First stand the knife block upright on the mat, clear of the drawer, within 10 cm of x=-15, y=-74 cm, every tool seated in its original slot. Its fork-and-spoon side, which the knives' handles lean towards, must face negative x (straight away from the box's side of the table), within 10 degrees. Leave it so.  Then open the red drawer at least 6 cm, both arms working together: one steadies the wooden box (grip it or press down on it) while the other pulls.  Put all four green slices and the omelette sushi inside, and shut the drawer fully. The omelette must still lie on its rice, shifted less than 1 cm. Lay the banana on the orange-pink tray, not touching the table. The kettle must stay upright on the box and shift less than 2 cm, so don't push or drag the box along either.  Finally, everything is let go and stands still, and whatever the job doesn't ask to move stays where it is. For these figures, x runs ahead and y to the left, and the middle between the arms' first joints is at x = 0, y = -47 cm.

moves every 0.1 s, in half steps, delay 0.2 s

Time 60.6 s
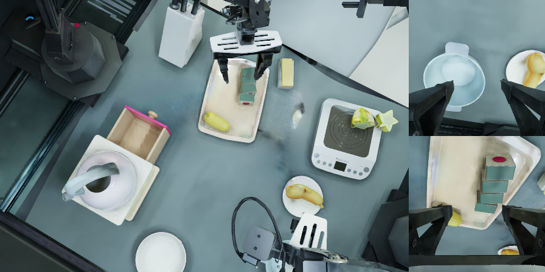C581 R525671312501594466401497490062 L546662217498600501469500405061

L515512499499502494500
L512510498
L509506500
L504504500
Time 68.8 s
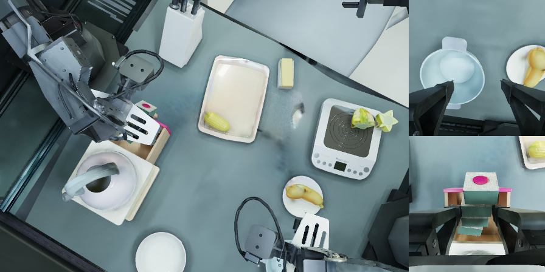C581 R466656284510597523412498547036 L548664217501600500469501405061

hold
R497508495
R494518489
R491524484
R490524482
R489522481
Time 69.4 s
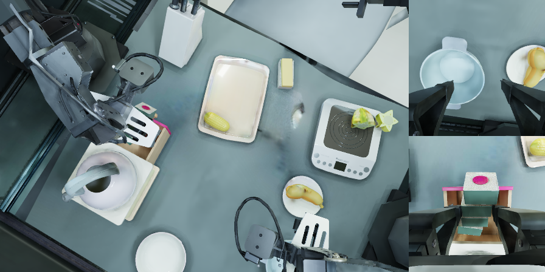C581 R465658283510597523412498547036 L548664217501600500469501405061

R488520479
R487520480
R488520479496500502500
R491522484491500505500
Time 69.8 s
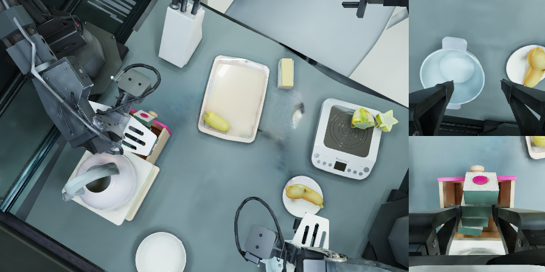C581 R463662279511597523412498548036 L548664217501600500469501405061

R493524488488498507500
R497526495483498511500
R502524499480498513500
R505524504477496512500
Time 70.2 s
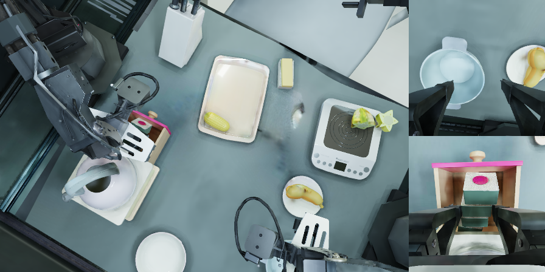C581 R461666276508598518413498549036 L548664217501600500469501405061

R505520504474496512500
R505518502474496512500
R506518503474496512500
R505508502483494507500
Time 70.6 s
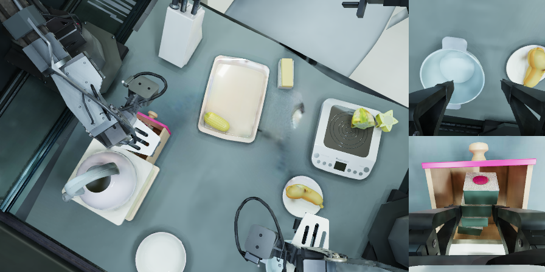C581 R461672277499600504413497549036 L548664217501600500469501405061

R504506500485494506500
R502508499483496507500
R505508502481496508500
R506508503481496508500
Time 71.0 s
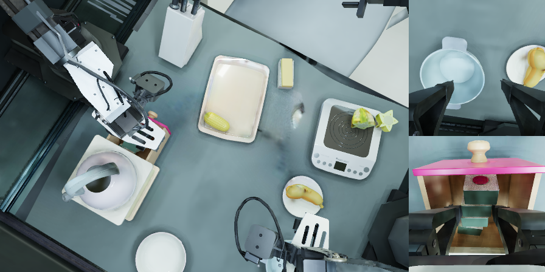C581 R461674277493600495413497549036 L548664217501600500469501405061

R506510503481494508500
R505508502485494506500
R504504500492494502500
hold
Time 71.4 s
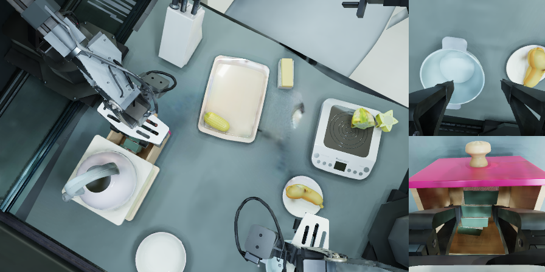C581 R461676277489598486413497549036 L548664217501600500469501405061

hold
hold
hold
hold
hold
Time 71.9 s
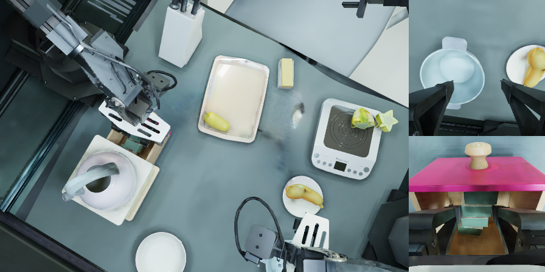C581 R461676277489598484412498548036 L548664217501600500469501405061

hold
hold
hold
hold
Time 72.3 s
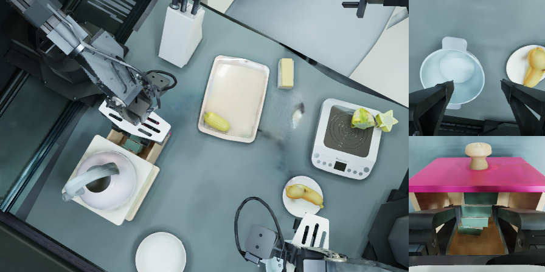C581 R462676277489598484412498547036 L548664217501600500469501405061

R502498499500500500514
R502498499500500500507
hold
hold
hold
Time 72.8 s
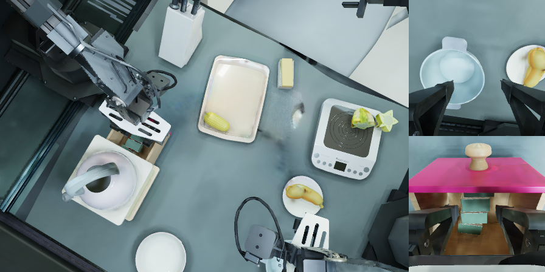C581 R462676277489598484412498547044 L548664217501600500469501405061

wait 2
R502478499
R502458499
R504432495
R508416493
